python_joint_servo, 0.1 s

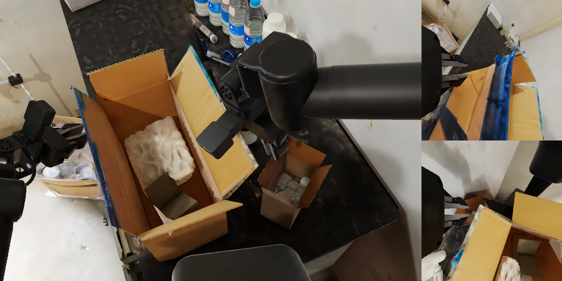R joints -128 -29 113 -112 -30 35 92, 377 -105 302, -16 -25 -96, 76 58 -28, 15. L joints -16 52 3 -114 19 54 -50, 522 330 207, 62 -49 -61, -70 -70 -15, 20. Camera 11 3 997, 50 2 -87, -8 -99 -7
right.servo_j([-2.242, -0.514, 1.964, -1.952, -0.521, 0.605, 1.609])
right.gripper.move(0.015)
left.servo_j([-0.284, 0.905, 0.055, -1.998, 0.324, 0.943, -0.880])
left.gripper.move(0.020)

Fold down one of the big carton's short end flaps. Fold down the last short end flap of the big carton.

right.servo_j([-2.362, -0.533, 1.987, -2.104, -0.573, 0.609, 1.574])
right.gripper.move(0.007)
left.servo_j([-0.419, 0.920, -0.049, -1.890, 0.306, 0.890, -0.939])
left.gripper.move(0.008)
